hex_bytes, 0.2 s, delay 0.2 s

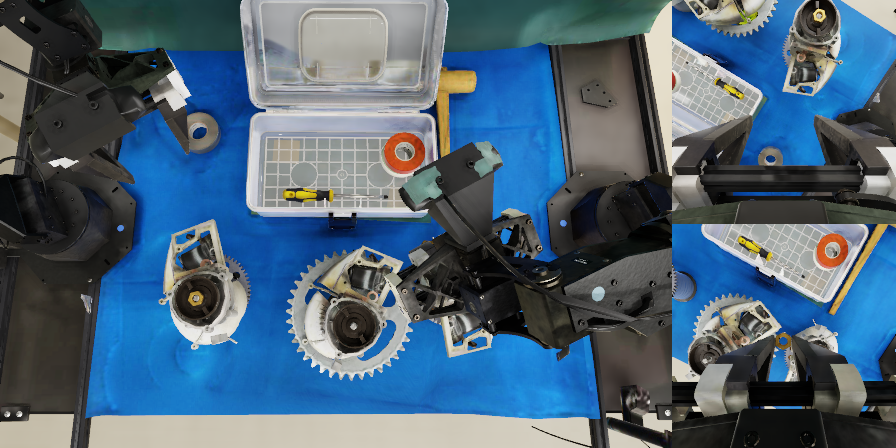R 111 512 77, -21 92 34, 88 2 47, 17. L -209 477 178, 22 90 -37, -86 1 -51, 62. Camera 784, 0 98 21, 100 0 0

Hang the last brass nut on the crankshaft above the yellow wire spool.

7606B37B880E8177D1FFF80080080080080080000C
